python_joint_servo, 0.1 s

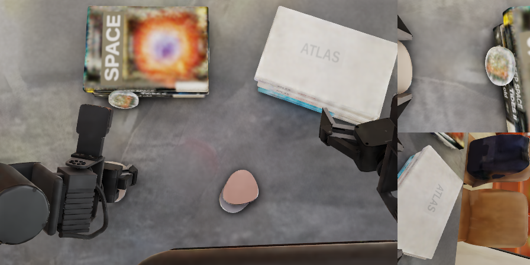R joints 33 -8 -1 -136 -5 44 7, 368 -214 162, 82 15 -55, 18 -98 -1, 107. L joints -7 52 -51 -112 84 37 49, 294 196 15, 33 -7 -94, -20 -98 1, 66. Camera 154 38 911, 22 -1 -98, -2 -100 0
right.servo_j([0.578, -0.145, -0.017, -2.377, -0.085, 0.776, 0.114])
right.gripper.move(0.107)
left.servo_j([-0.121, 0.916, -0.895, -1.952, 1.459, 0.650, 0.854])
left.gripper.move(0.066)

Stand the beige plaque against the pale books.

right.servo_j([0.627, -0.145, 0.017, -2.362, -0.067, 0.674, 0.107])
right.gripper.move(0.106)
left.servo_j([-0.127, 0.953, -0.865, -2.027, 1.534, 0.673, 0.909])
left.gripper.move(0.054)
